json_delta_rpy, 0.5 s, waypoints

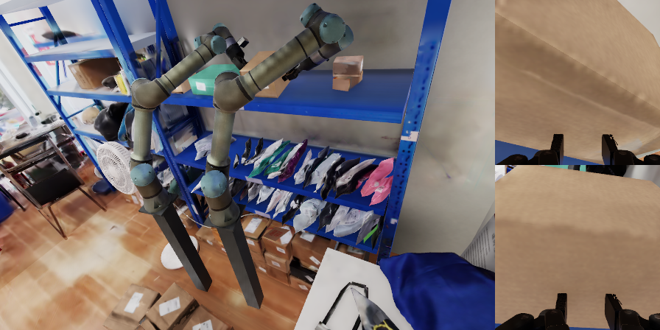R 438 -459 80, 29 81 -51, 95 -18 26, 38. L 468 -267 83, -47 -63 -62, -85 15 50, 37. Camera -687 -790 470, 70 40 -59, 36 -91 -19

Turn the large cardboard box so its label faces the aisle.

{"right": {"position": {"x": 4.5, "y": 1.8, "z": -4.8}, "rotation": {"roll": 0.4, "pitch": 0.1, "yaw": 0.2}}, "left": {"position": {"x": 2.8, "y": -2.1, "z": -3.7}, "rotation": {"roll": -0.2, "pitch": 0.1, "yaw": 0.0}}}
